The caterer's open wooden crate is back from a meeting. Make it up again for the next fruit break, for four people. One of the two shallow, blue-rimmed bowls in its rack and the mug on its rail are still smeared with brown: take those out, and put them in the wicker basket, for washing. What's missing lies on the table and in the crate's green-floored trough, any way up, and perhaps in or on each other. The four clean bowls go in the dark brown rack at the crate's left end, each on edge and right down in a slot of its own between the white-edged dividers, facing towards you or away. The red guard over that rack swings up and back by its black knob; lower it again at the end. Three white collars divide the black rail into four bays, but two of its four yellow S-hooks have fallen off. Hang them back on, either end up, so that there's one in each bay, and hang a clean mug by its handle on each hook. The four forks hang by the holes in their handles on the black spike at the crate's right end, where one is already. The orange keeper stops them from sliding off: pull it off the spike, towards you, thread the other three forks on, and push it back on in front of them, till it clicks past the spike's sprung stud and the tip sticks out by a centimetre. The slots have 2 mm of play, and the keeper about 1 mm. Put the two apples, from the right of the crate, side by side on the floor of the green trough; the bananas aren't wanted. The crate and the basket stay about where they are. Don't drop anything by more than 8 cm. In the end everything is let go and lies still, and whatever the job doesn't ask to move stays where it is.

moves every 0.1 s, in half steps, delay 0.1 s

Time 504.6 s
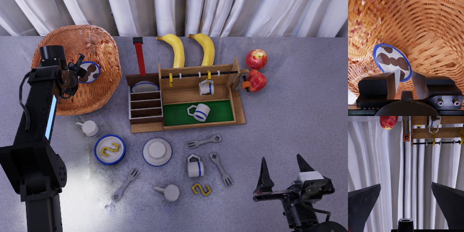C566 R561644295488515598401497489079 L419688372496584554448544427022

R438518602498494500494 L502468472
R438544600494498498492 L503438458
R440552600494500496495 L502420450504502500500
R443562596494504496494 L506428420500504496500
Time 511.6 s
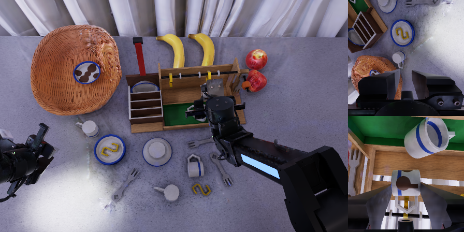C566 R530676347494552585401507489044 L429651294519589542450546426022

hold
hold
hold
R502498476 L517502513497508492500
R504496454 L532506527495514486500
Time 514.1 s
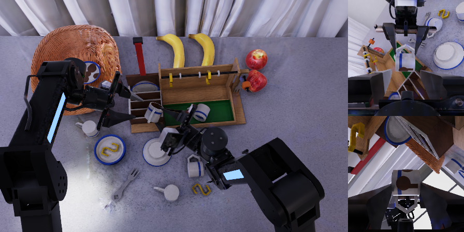C566 R489667328421508560459566437044 L477661328586551499460567438054

hold
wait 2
L516510499
L530518500
L536518499
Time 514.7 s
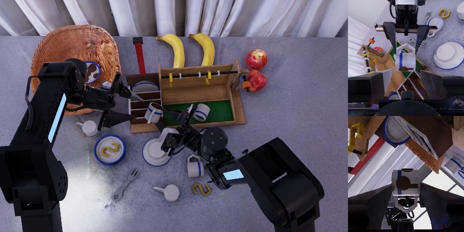C566 R489667328420508560459566437044 L479663328586550499460566436054

L532510500504502500500
L524504502
L520506502
L514502499
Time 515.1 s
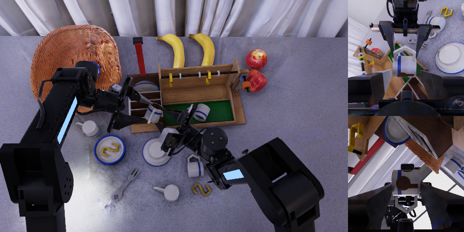C566 R489667328420508560459566437044 L484666328586550499460567437054

L508498499
L502496500502500500460
L502496500502500500460
L502498498500500502460
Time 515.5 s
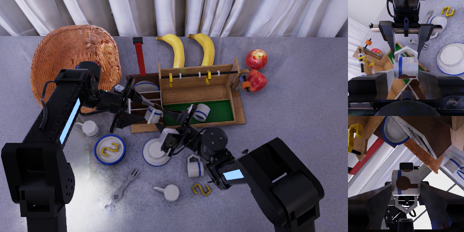C566 R489667328420508560460566437044 L485666328586550499460567438044

L502498498500500502460
L502498498500500502460
hold
hold
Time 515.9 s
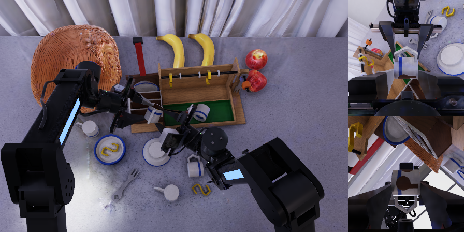C566 R489667328420508560459566437044 L485666328586550499460567438044

hold
hold
R500502502498500500514
R500502502498500500512
R500502502500500500510
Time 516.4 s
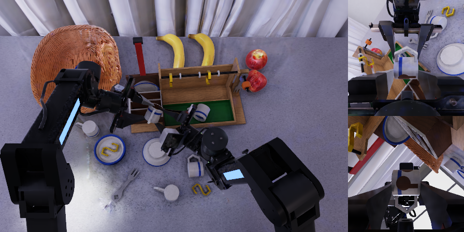C566 R489667328420508560459566437054 L486666328586552498459566437044

L498496502
L496496502
L498496502
R519498485 L500496502
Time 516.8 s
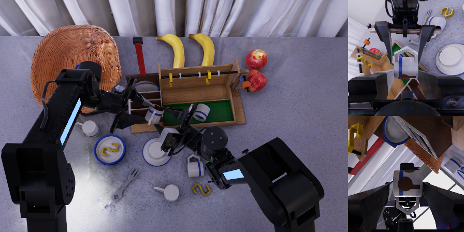C566 R489667328420508560459566437054 L485666328586552498459566437044

R538496471
R565490457498502498500 L483484509512502505490
R578482448498504498500 L465472515521504514490
R600474455492516495500 L430464529536508529490
